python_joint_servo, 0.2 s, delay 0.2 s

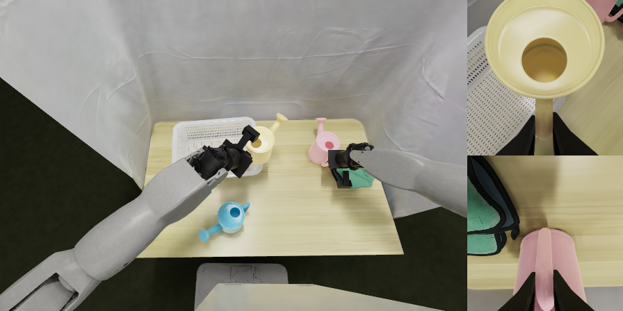R joints -46 -56 88 84 78 24 30, 546 -329 104, 34 1 -94, -2 100 1, 15. L joints 11 35 -44 -112 37 53 -8, 487 24 261, 48 -43 -77, -68 -73 -2, 15. Torso joints -100. Base. Head 0 64. Camera 164 64 926, 44 -1 -90, 1 -100 1
right.servo_j([-0.797, -0.974, 1.545, 1.473, 1.361, 0.413, 0.530])
right.gripper.move(0.015)
left.servo_j([0.184, 0.611, -0.766, -1.952, 0.646, 0.931, -0.140])
left.gripper.move(0.015)
torso.move(-0.100)
base.move(0.000, 0.000, 0.000)
head.move(0.000, 1.113)

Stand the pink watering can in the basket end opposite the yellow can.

right.servo_j([-0.829, -1.051, 1.525, 1.600, 1.329, 0.434, 0.606])
right.gripper.move(0.000)
left.servo_j([0.138, 0.551, -0.753, -1.963, 0.861, 0.941, -0.494])
left.gripper.move(0.000)
base.move(0.000, 0.000, 0.002)
